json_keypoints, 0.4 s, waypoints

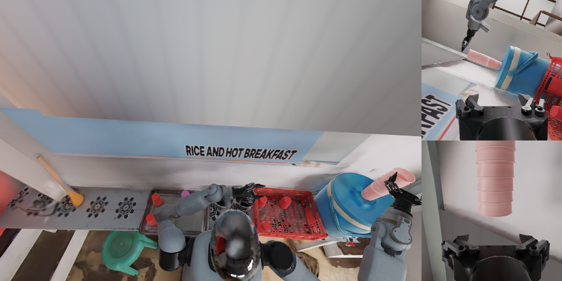R 284 -819 689, 75 -62 24, 64 76 -4, 100. L 315 -247 411, 7 -100 4, -37 -6 -93, 80. Camera -77 78 1312, 65 0 -76, 3 -100 3
{"right": {"points": [193.8, -744.9, 660.4, 244.9, -865.0, 691.8, 322.4, -773.1, 686.7]}, "left": {"points": [306.4, -127.8, 406.4, 296.6, -250.6, 364.5, 334.0, -244.2, 457.5]}}

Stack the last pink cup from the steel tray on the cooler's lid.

{"done": true}
